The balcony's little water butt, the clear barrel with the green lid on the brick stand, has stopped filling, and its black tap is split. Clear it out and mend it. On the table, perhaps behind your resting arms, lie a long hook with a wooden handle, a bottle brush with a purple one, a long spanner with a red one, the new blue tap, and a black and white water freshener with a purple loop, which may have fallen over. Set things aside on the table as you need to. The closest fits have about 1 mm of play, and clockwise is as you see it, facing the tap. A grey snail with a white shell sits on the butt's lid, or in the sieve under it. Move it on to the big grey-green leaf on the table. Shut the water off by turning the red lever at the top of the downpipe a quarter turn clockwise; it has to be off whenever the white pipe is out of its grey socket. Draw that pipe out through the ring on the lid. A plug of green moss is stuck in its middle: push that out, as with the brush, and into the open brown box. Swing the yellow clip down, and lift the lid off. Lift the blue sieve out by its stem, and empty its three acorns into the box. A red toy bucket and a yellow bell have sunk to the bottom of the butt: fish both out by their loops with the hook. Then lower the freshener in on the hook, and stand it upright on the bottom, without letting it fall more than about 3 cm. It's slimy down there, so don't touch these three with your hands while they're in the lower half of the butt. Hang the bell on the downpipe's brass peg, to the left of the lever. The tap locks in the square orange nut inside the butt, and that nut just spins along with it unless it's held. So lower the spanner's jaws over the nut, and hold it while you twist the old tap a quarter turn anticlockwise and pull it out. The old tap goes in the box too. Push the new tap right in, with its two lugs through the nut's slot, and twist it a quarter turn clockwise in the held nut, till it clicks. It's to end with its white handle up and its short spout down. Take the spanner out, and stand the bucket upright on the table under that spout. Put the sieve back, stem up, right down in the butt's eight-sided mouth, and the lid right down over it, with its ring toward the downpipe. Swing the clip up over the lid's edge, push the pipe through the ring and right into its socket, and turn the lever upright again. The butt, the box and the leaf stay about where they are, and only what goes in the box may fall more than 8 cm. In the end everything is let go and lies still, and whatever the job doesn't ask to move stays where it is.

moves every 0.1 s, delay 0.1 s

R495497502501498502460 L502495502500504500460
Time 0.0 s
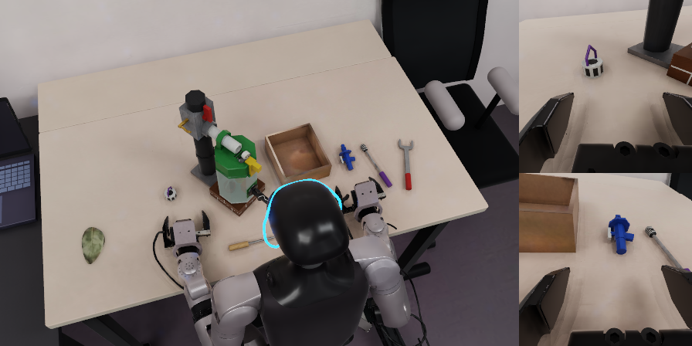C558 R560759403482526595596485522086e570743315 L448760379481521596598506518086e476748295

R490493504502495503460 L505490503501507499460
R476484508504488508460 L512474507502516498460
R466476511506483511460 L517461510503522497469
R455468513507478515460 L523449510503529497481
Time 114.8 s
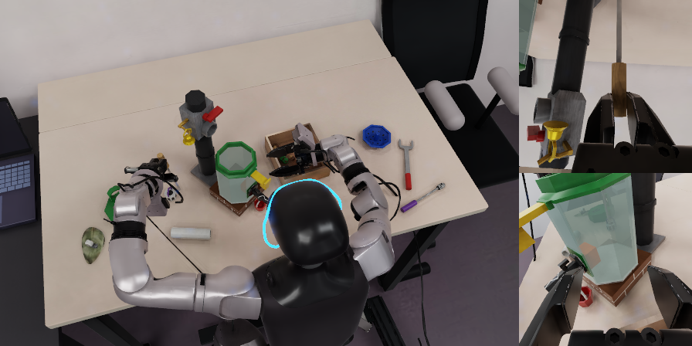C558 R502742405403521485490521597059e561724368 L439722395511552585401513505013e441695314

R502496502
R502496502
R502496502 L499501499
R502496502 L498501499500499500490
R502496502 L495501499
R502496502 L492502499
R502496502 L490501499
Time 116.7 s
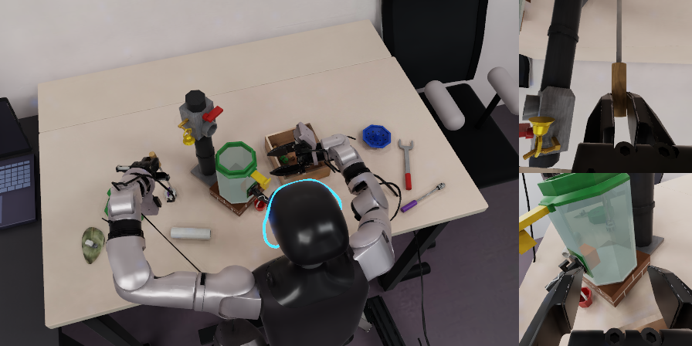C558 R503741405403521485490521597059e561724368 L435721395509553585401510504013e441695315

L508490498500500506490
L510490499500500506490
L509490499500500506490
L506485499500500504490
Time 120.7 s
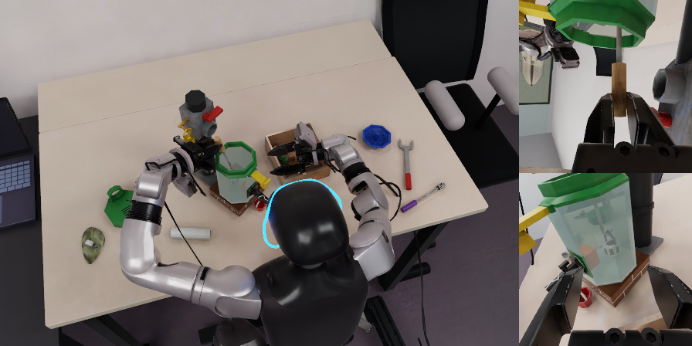C558 R503741406403520486490521597059e561724368 L474708397563539568424511564013e442696324

L500503500
L500505500
L499508500
L500508500500500499490
L499508500
L499508500
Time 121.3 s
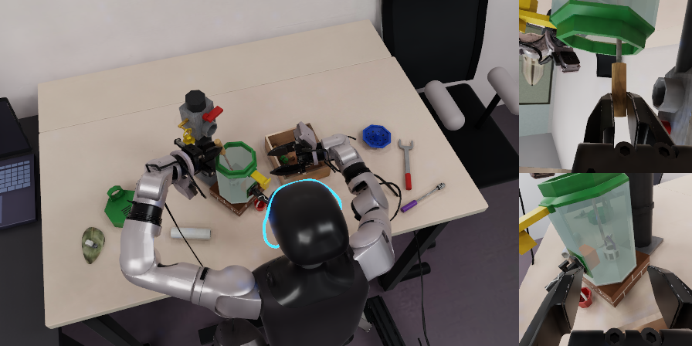C558 R503741406403520486490521597059e561724368 L474711397563539567424512564013e442697323

L500507499
L500507499
L499504500
L499502500
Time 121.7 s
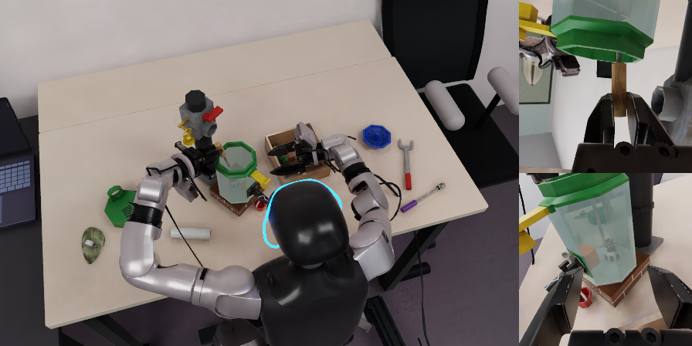C558 R503741406403520486490521597059e561724368 L474713397563539567424512564013e442698323

L501501498
L503501497
L505500495
L507499495
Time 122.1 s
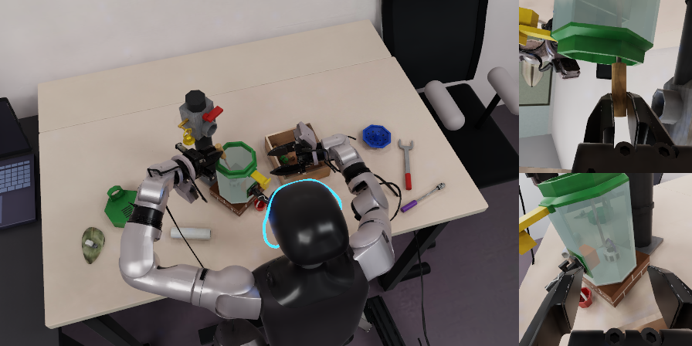C558 R503741406403520486490521597059e561724368 L474714396563539567424511564013e442698322

L508498494
L508498494e499494495
L507498494e500494495
L507500495
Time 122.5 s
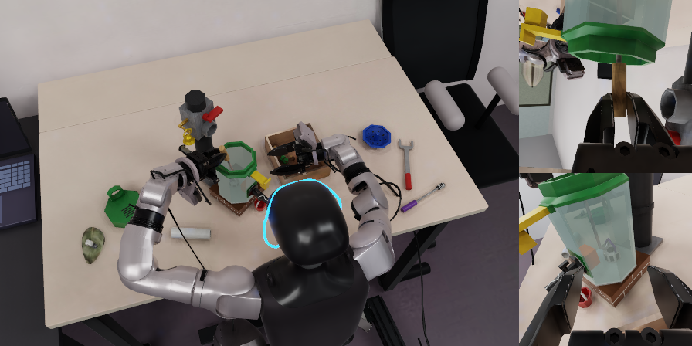C558 R503741406403520486490521597059e561724368 L477713395562539568424510564013e441697321

L505502497
L502500499
hold
hold
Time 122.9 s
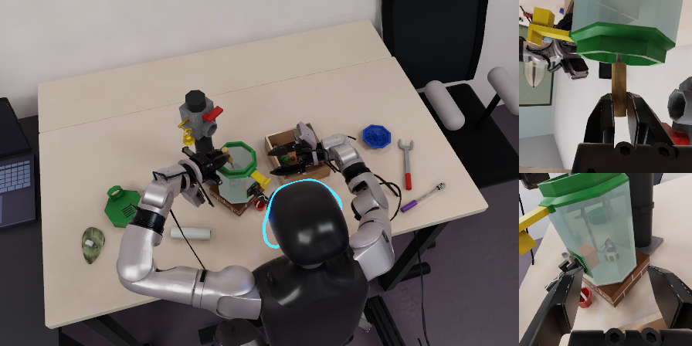C558 R503741406403520486490521597059e561724368 L478714394563539567424511565013e441696320

R504499502503500499472 L501495499
R509499503507500498472 L501489499
R522503504517498493485 L501482499501501500490
R532509503525497488500 L500479499
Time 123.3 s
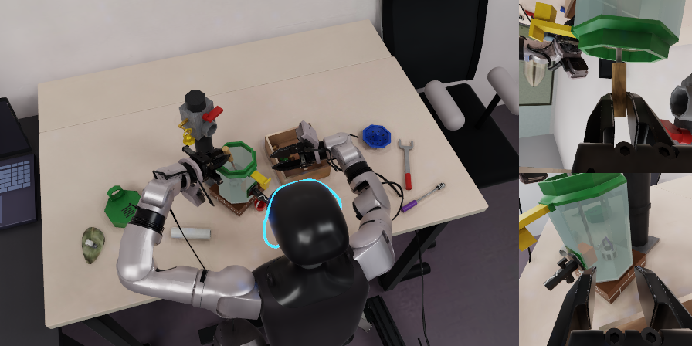C558 R505740407403523487491515598033e563724368 L479712394563539567424511565013e441695320

R544514503532494482500 L501475498502500500490
R548516502535492478500 L501473497502499500490
R552517502537490474500 L501465494504499500490
R552518500536489472500 L500458492505499501490
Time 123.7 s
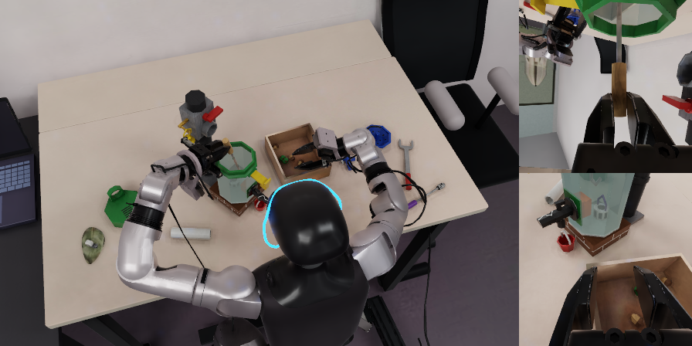C558 R521744409412547495484480597032e572721365 L479702393563537568425508565013e442692320

R553517502535488471500 L501454491506499501490
R553516503533488470500 L501455491506498501490
R556515504531487469500e522481486 L498466494503497498490
R557515504530487468500 L497476497501497495490
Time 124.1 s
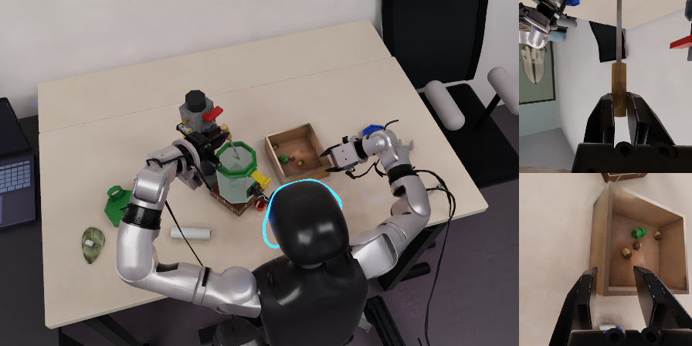C558 R541749411434574511459452577032e581716361 L480686390561533572424500564013e443688320

R559515503526485468500 L488487506498493483490
R559514502523485467500 L482492512497490472490
R563512502520485467500 L475493517495487462490
R566510501518486466500 L472490518495485457490
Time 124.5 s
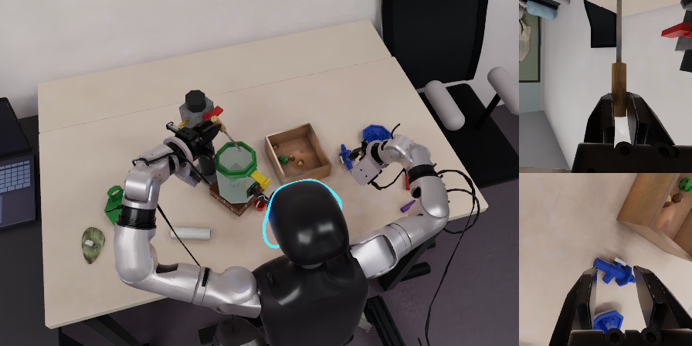C558 R562753413462588530428452551032e587709356 L475682393559522578419519556013e443688319

R565508501514485468500 L471489518495485455490
R566506501512486468500 L470489518495485454490
R562505499509488472500 L469489518495486454490
R559505498507490475500 L467491518494486453490
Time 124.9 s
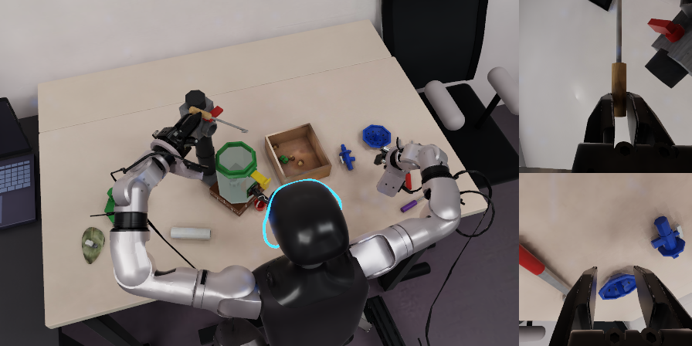C558 R582755413488590542407475527032e590704352 L464681399548500588431563537013e441693318

R547504499505491481500 L467495517493487453490e498517505
R541503498503493483500 L467498516492488453490e499517506
R533502496501496487500 L467498514493488453490
R525502496501498490500 L466498513493488453490
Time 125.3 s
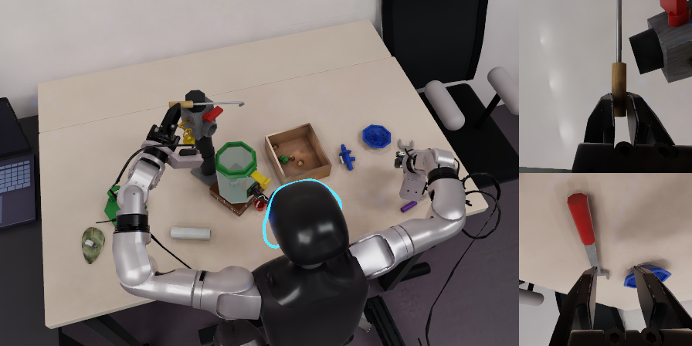C558 R595756414501588548401493514032e591702351 L453683406528488595471594520013e441699320

R517502496500500494500 L466510513489488454490
R513501497500501496500 L468517512487489454490
R510501497499501497500 L469531509482489458490
R509500497499501497500 L471541507477490460490
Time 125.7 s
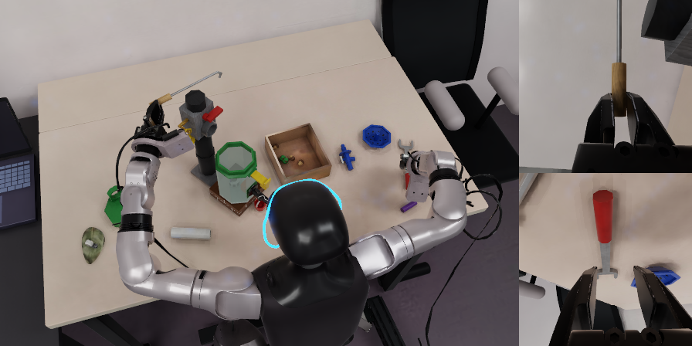C558 R598756414504587549401498512032e591702350 L441687410507493600522597506013e441702321

R509500497499502497500 L477552502473492466490
R509501497 L481558498471494470490
R509501497 L487563493470495475490
R509501497 L491567491470496478490
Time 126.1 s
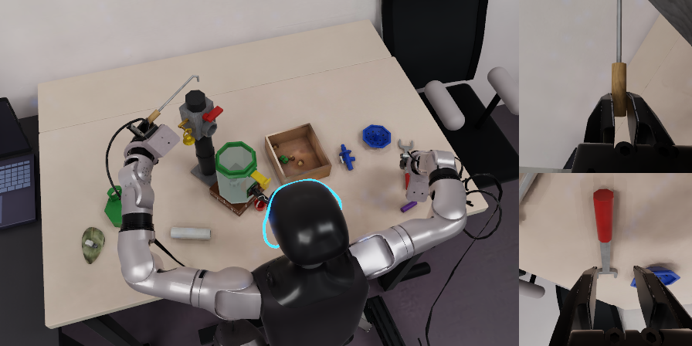C558 R598756414504587549401498511032e591702350 L433706411499524597559578481013e442704323

R509501496 L496568488470495481490
R509502496 L498569487470494483490
R509501497 L500568484471493485490
R509501497 L500567483471491487490
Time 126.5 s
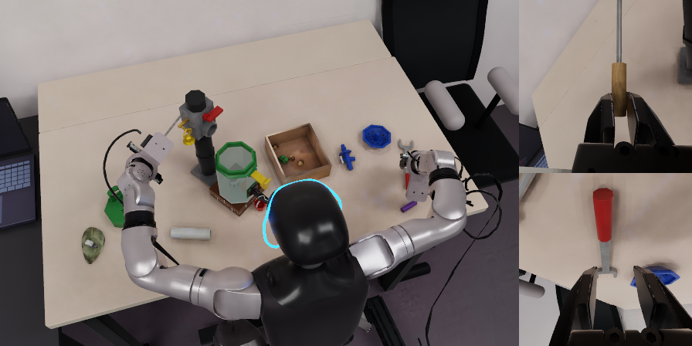C558 R598756414504587549401498511032e591702350 L432730407503558582577551461013e443707326

R509501497 L501560483475491490490e508514514
R509502496 L501556483477491493490e509515514
R509502496 L497544488485493498490
R509502496 L495535492491495500490
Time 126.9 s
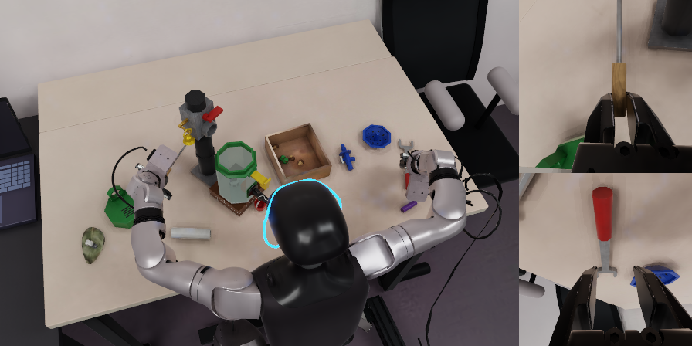C558 R598756414504587549401498511032e591702350 L434752401505579562586527458013e445712331

R509502496 L496528496495498502490
R509502496 L497521499
R509502497 L497513500
R509501497 L498510500
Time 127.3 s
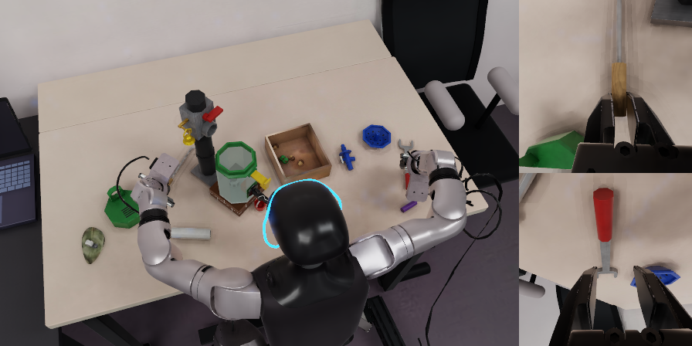C558 R598756414504587549401498512032e591702350 L433761400503582557588524459013e447715333

R509501497 L499505500
R508502496 L500503500
R508502496 L499501500500501501520
R508502497 L499501500500501501520
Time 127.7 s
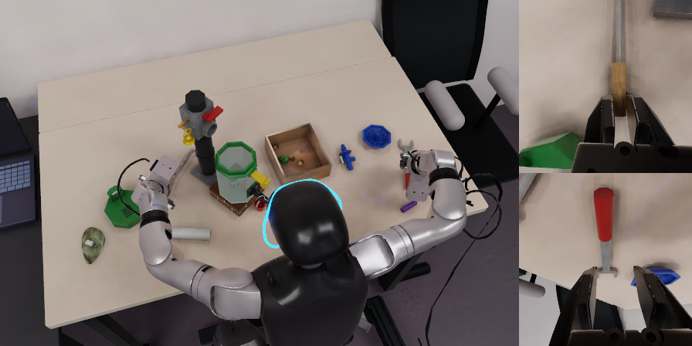C558 R599756414504587549401498512032e591702350 L433763400503582557588525460015e448716333

R508500498 L500501500500501501515
R508500498
R508501497
R508501497
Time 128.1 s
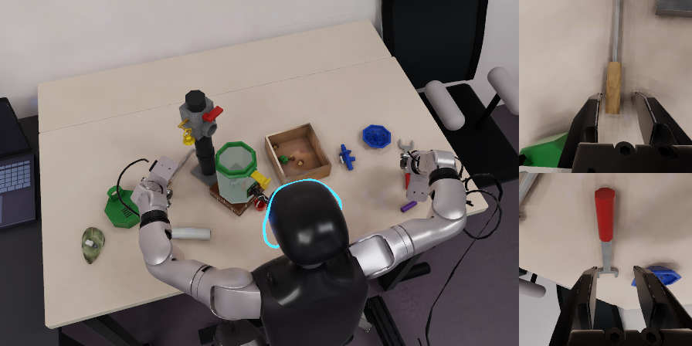C558 R599756414504587549401499512032e591702350 L432763400503582557588525460032e448716333

R508502496
R508502496 L500496498
R508502497 L500492497
R508501498 L499482492
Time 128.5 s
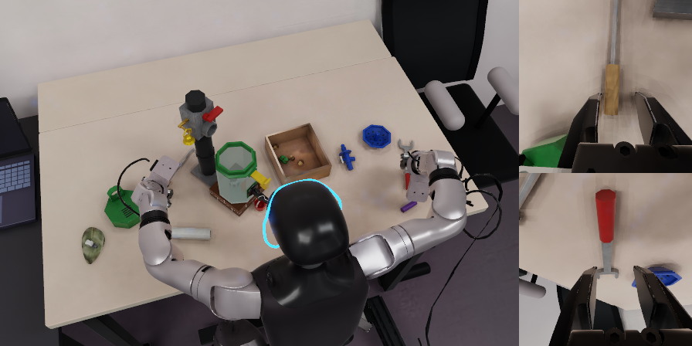C558 R599756414505587548401499512032e591702350 L433762400503582557588525459032e447716332

R508501497 L500475489
R508502496 L502472490
R508501497 L505475492
R508501497 L504480494
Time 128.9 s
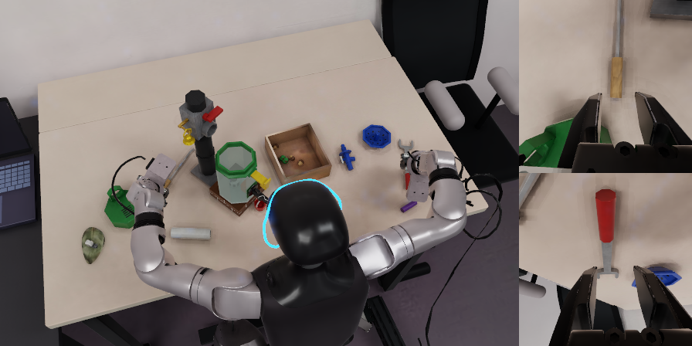C558 R599756414505587548401499512032e591702350 L431755396501583556587527459032e444712328

R508501497 L503484497
R508501497 L503491499
R508501497 L501494501
R508501497 L500495501
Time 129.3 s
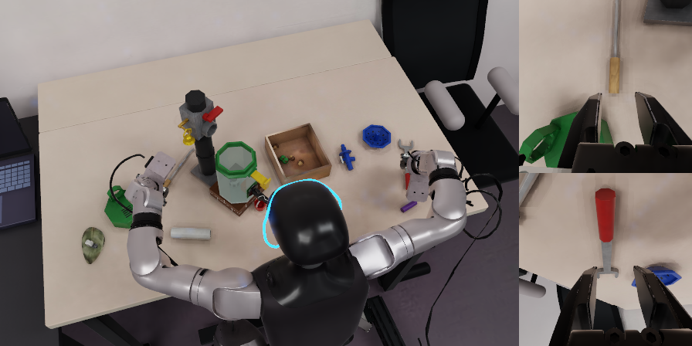C558 R599756414505587549401499512032e591702350 L432751395502583556587526458032e443710327

R508501497 L499496501
R508501497 L499496501
R508501497 L499496501
R508501497 L499496501
R508501497 L499496501
R507501497 L499496501
R505501497 L499496501
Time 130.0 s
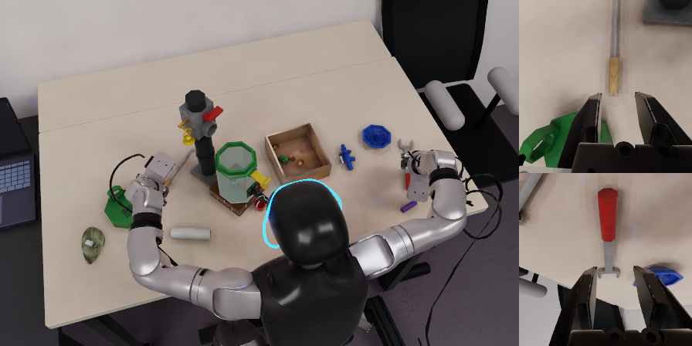C558 R600756414505587548401499512032e591702350 L432751395502583556587526458032e443710327

R503500499 L499496501
L500496501
L500498501
hold
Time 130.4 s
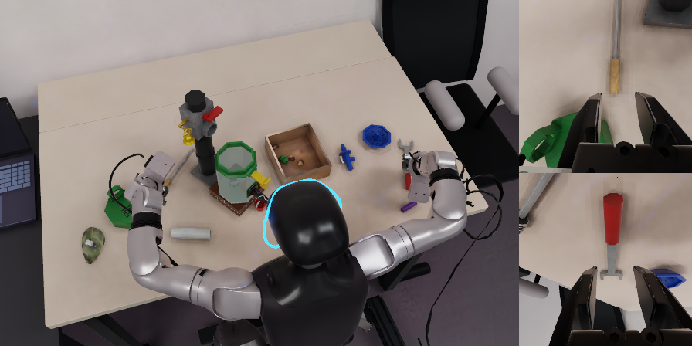C558 R600756413506588548401500513032e591702350 L432750395502582556587526459032e443710326

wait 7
R501505503 L504495498500503499505
R502511505 L507491497500506499505
R503519507 L517479494502515497500
R503523507500500500500 L526470492502522496500
R504521506 L537462489503529499500
